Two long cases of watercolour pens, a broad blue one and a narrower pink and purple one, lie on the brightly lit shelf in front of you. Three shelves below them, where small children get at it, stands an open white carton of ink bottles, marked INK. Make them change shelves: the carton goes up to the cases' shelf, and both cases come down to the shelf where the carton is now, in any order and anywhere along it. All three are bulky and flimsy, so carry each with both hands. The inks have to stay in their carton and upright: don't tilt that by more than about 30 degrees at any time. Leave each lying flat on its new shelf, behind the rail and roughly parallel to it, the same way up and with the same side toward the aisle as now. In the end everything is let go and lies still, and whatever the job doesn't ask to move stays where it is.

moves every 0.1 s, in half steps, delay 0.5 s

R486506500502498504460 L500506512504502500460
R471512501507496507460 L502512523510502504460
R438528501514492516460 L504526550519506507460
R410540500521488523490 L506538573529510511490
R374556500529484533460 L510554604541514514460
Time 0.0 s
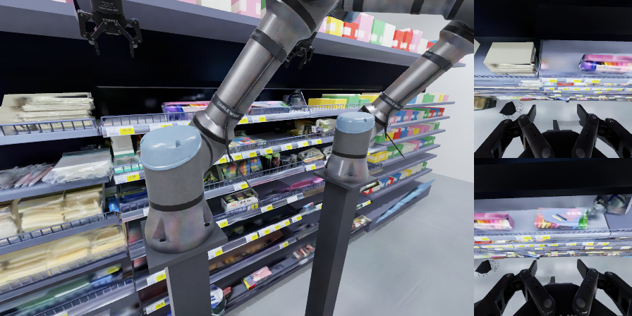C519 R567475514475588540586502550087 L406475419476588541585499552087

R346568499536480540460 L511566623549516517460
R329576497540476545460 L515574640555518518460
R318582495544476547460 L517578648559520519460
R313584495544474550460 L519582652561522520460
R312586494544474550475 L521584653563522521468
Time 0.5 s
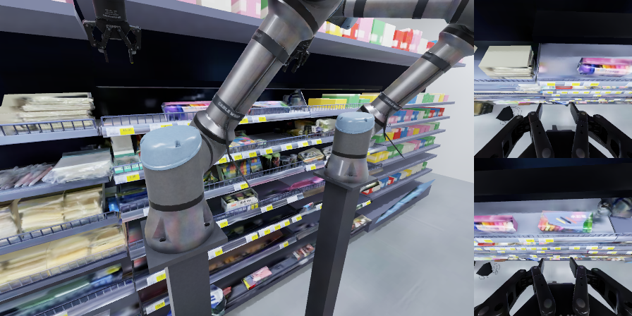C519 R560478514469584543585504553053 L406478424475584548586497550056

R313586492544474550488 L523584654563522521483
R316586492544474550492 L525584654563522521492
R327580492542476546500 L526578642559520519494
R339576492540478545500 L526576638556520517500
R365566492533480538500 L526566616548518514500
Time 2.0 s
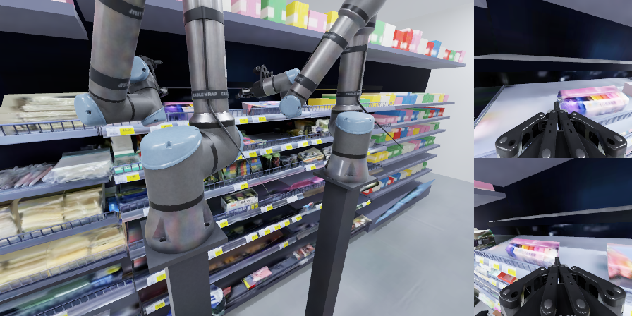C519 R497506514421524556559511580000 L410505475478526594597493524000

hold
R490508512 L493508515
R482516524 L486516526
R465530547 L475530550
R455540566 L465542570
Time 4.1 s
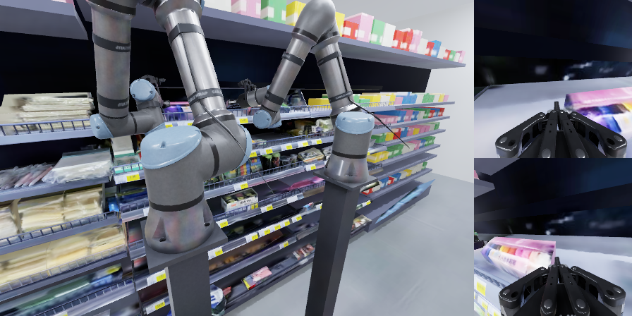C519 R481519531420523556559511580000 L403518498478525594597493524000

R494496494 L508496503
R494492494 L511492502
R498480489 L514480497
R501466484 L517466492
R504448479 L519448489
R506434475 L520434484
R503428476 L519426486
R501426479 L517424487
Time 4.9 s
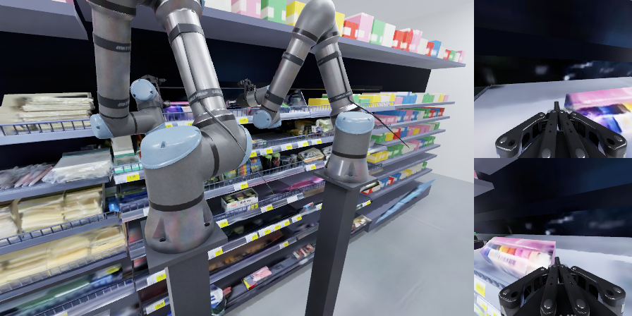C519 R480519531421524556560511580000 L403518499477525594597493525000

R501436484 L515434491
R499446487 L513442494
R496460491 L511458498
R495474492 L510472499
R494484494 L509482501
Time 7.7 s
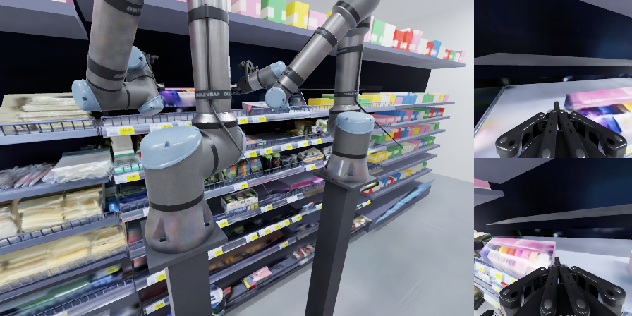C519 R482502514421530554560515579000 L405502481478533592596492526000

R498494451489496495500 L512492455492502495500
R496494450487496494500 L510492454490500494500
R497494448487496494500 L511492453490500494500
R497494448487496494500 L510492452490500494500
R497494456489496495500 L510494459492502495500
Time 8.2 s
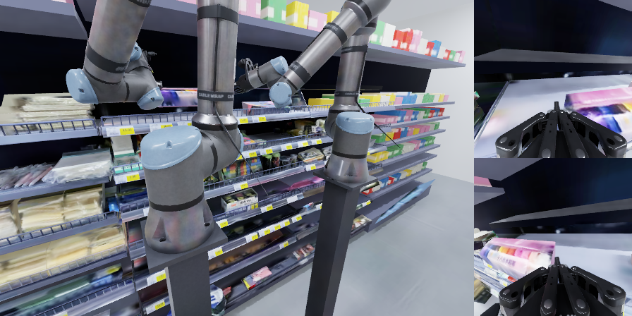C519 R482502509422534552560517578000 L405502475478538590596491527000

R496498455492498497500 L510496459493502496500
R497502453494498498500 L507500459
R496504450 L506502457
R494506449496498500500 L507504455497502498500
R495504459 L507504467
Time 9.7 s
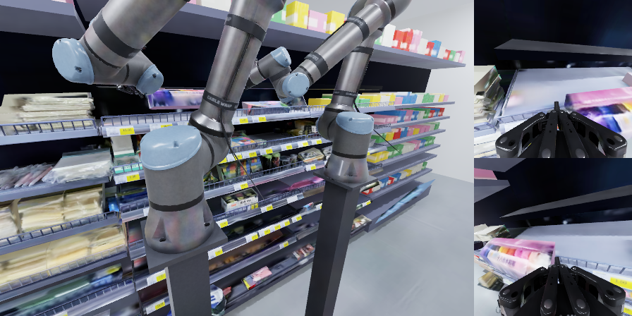C519 R481503490423543547559522577000 L404503455479548585595489529000

R485534476 L492532486
R483538478 L491536487
R482542479 L490540489
R481542481 L490542489
R481544481 L489544488
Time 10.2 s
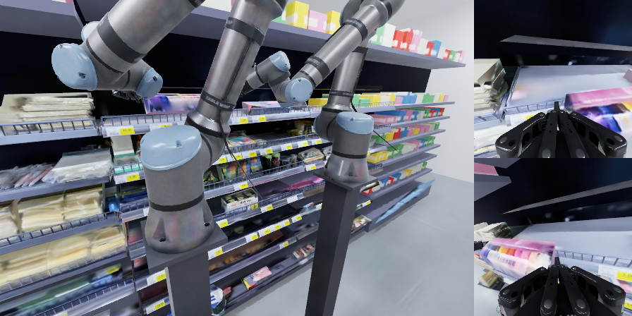C519 R479508485423543547559522577000 L403508450479548585595489529000

R483536482 L492536490
R485536483 L491536492
R484538485 L491538492
R482540484 L491540492
R481542485 L491542492
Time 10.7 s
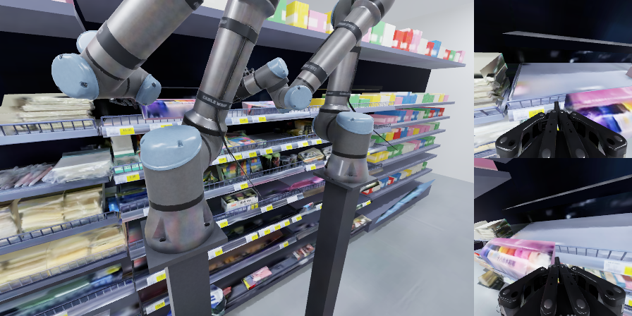C519 R477514483423543547559523577000 L401513447479548585595490529000

R481544485 L490544494
R481544485 L490544494
R479544484 L488546492
R479544484 L488546492
R482544484 L488546492
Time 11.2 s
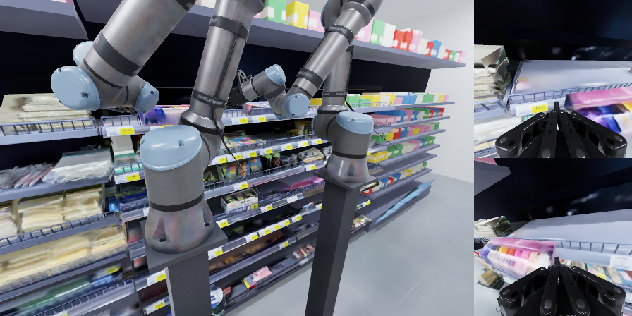C519 R474520481423543547559523577000 L398519446479548585595489529000

R481546485 L491546492
R481544485 L491546492
R481544485 L493546493
R481544485 L492546495
R481544485 L492546495
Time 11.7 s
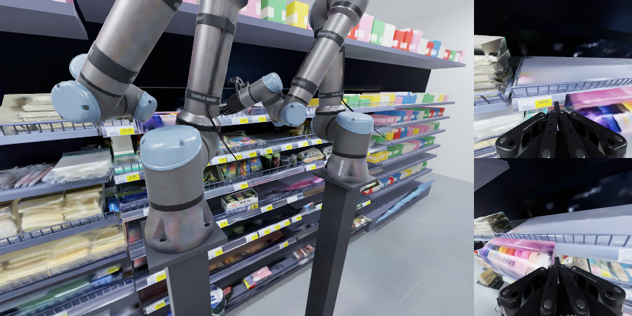C519 R472526480423543547559522577000 L396526444479548585595490529000

R481544485 L492546495
R481544485 L492546495
R483544486 L494546494
R483544486 L494546494
R484546488 L496546495
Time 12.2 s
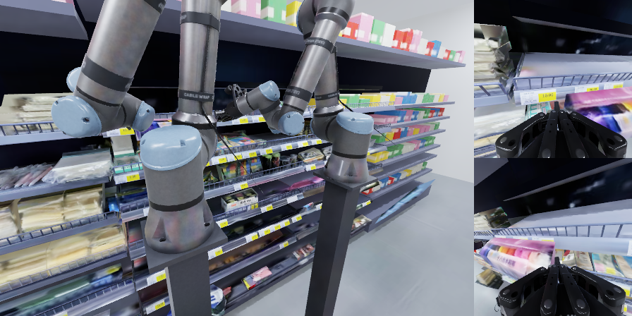C519 R470533478423543547559522577000 L394533443479548585595490529000

R484546488 L496548495
R484546488 L495548497
R484546488 L495548497
R484546488 L495548497
R484544488 L496548495
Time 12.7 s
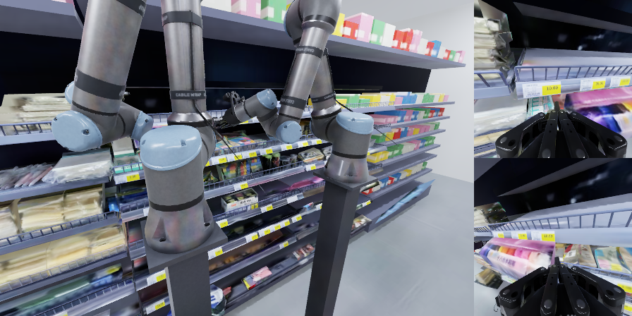C519 R468541477423543547559522577000 L391540442479548585595490529000

R488534490 L499536497
R488534490 L501536498
R489536491 L501536498
R489540491 L501540498
R489542491 L501544498
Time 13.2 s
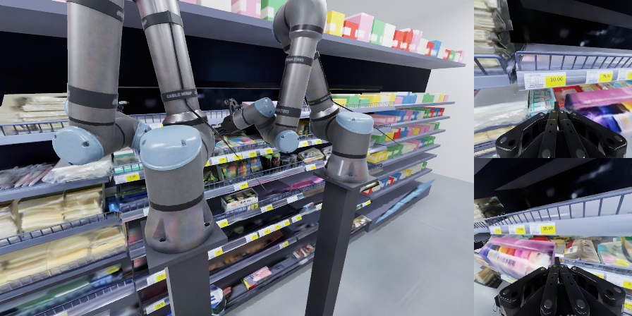C519 R466548476423543547559522577000 L390548441479548585595490529000

R489544491 L501546498
R489546491 L501548498
R488546490 L501548498
R488546490 L500548500
R490534489 L502536501
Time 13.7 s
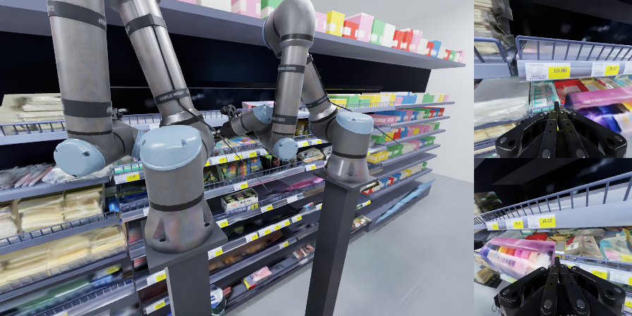C519 R465554475423543547559522577000 L389554440479548585595490529000

R492534490 L503536502
R494536491 L503536502
R494540491 L503540502
R494544491 L503544502
R493546493 L504546500
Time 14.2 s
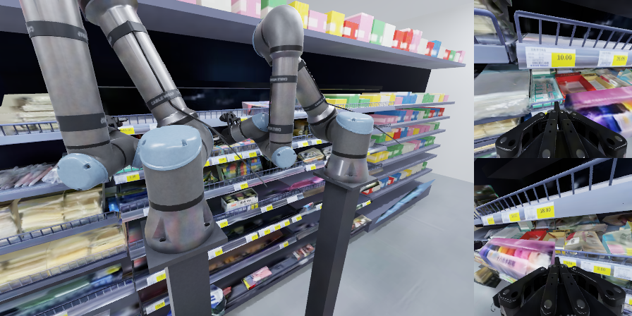C519 R464561475423543547559522577000 L388561439479548585595490529000

R493546493 L504546500
R493546493 L504546500
R493546493 L505548503
R494536494 L505536503
R495536492 L505536503
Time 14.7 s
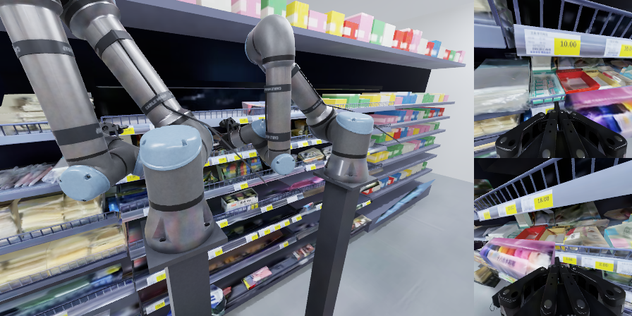C519 R464567475423543547559522577000 L387567439479548585595490529000

R495536492 L505536503
R497540493 L507540504
R496544495 L508544503
R496546495 L508546503
R496546495 L508546503
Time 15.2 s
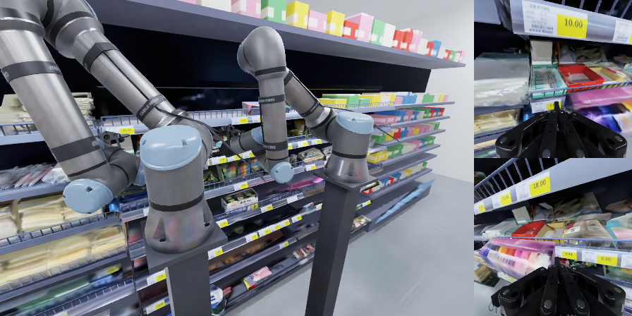C519 R463574475423543547559522577000 L387574439479548585595490529000

R496548495 L508548503
R496548495 L507548504
R496536495 L507536504
R496536495 L507536504
R496536495 L507536504
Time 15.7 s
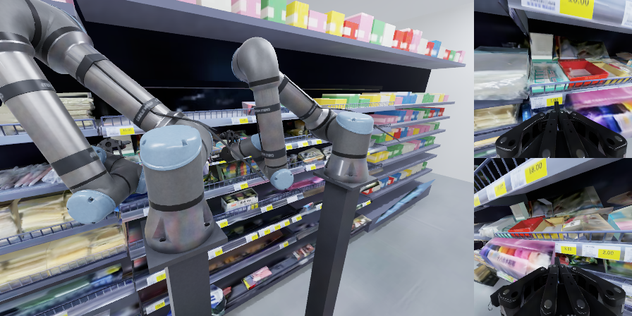C519 R463581474423543547559522577000 L387580439479548585595490529000

R496540495 L507540504
R496544495 L507544504
R498546496 L510546504
R498546496 L510546504
R498546496 L510548504
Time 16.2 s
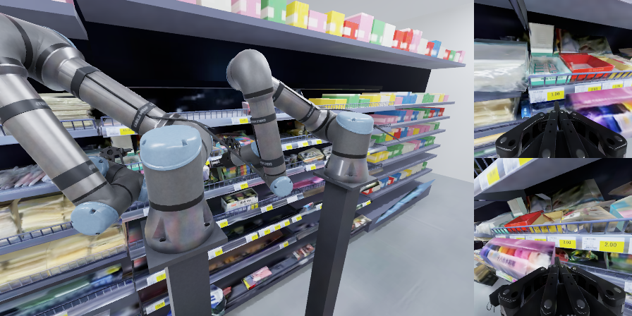C519 R463587474423543547559522577000 L387587439479548585595490529000

R498548496 L508548505
R498548496 L508548505
R498548496 L508548505
R498548496 L508548505
R498548496 L510548504
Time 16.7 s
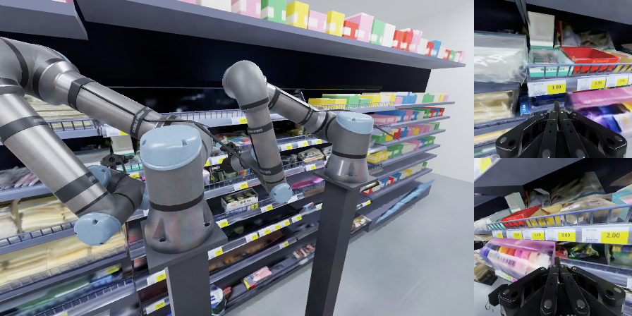C519 R464594474423543547559522577000 L387594439479548585595490529000

R498548496 L510548504
R498548496 L510548504
R497548498 L510548504
R497548498 L508548505
R497548498 L508548505
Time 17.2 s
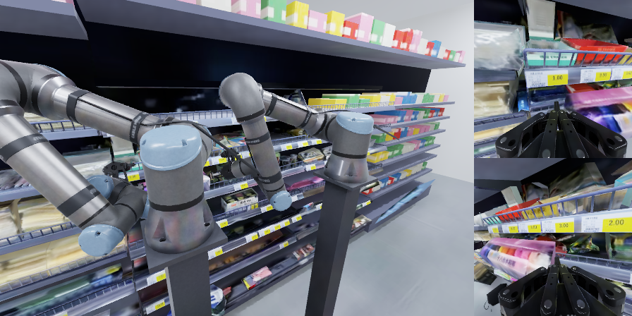C519 R464602475423543547559522577000 L388601439479548585595490529000

R498546496 L508548505
R498546496 L510550506
R498546496 L511550505
R498548496 L511550505
R498548496 L511548505
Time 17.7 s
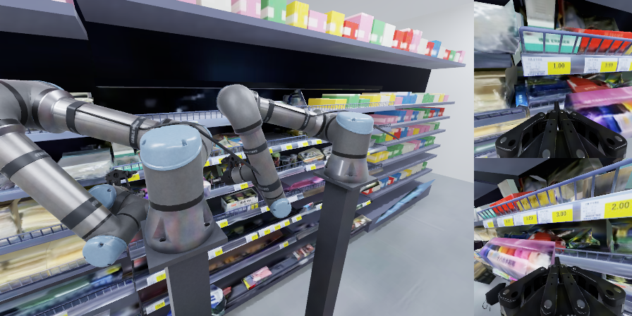C519 R464609475423543547559522577000 L388609439479548585595490529000

R498548496 L511548505
R498548496 L510548506
R498548496 L510548506
R498548496 L508548505
R498548496 L510548504
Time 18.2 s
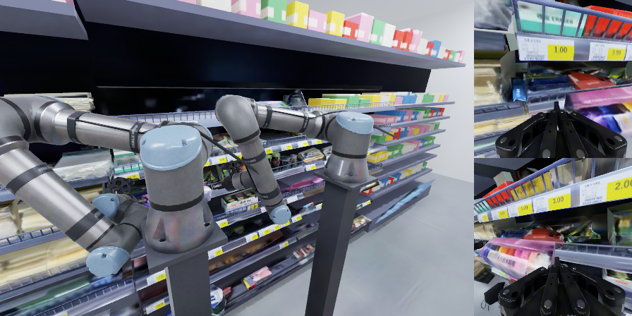C519 R465617475423543547559522577000 L388616440479548585595490529000

R499546497 L510548504
R499546497 L511550505
R499546497 L511550505
R498548499 L511550505
R497548498 L511548505
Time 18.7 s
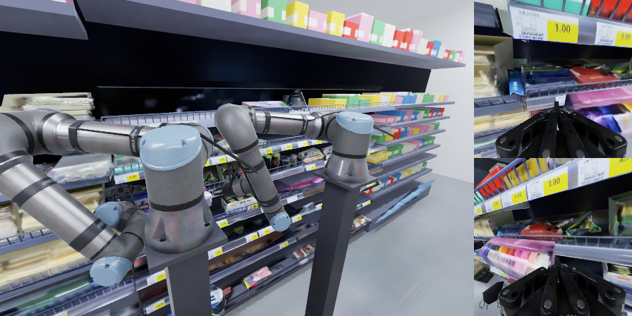C519 R465624475423543547559522577000 L389624440479548585595490529000

R497548498 L510548506
R497548498 L509548508
R496546500 L509548508
R496546500 L509548508
R496546500 L509548508
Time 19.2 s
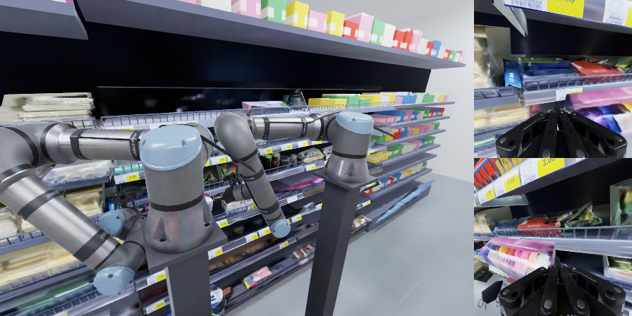C519 R466632475423543547559522577000 L389631440479548585595490529000

R496542500 L509544508
R495542504 L507544512
R492540509 L506544516
R490542512 L504544519
R490538512 L503540521
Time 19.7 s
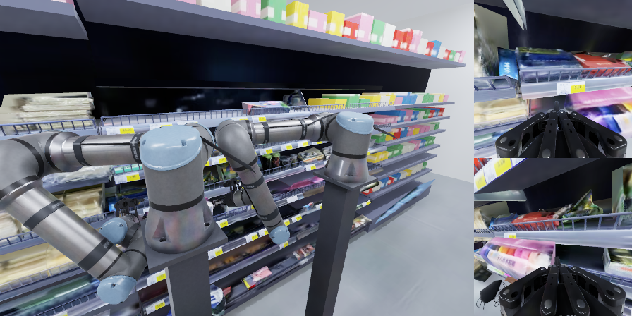C519 R466638476423543547559522577000 L389638441479548585595490529000

R488536519 L500536526
R486532522 L500532531503500499500
R483530527502498501500 L497530534504500500500
R483528527 L497528534
R481522530505498503500 L496524536508500503500
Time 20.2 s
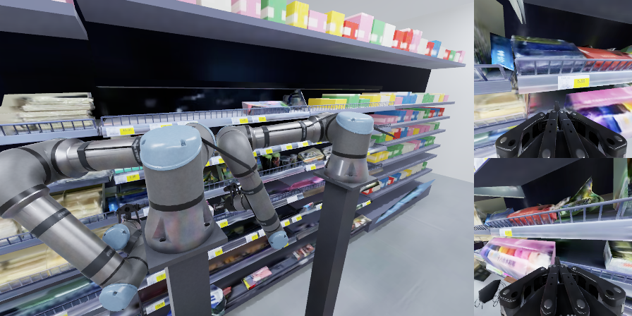C519 R466646478423543547559522577000 L389645442479548585595490529000

R479518534507498504500 L494520539511500502500
R477516535510498506500 L493516541512500503500
R477512535510498506500 L493514541512500503500
R479510534510498506500 L494512539512502503500
R480508532510498506500 L496510536512502503500
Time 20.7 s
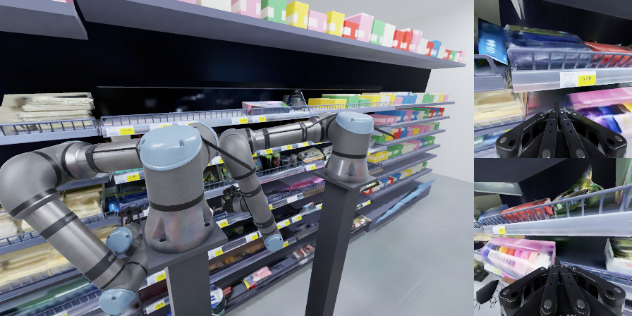C519 R465651482422542547559522578000 L388650446479547586595490529000

R479508529508498505500 L497508534510502504500
R481506526508498505500 L500508531510502504500
R484504518507498504500 L501504524508502503500
R483502515507498504500 L502504523508502503500
R484500514505498503500 L503502521506502502500
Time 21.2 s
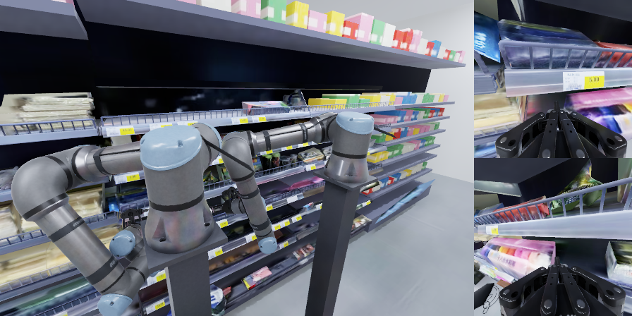C519 R462654487421538549558519579000 L386653452477542588595491530000

R484500514505498503500 L503502521506502502500
R484498514505498503500 L504500519506502502500
R485498512505498503500 L503500518506500502500
R486498510505496503500 L504500517506500502500
R487498509505496503500 L504500517506502502500
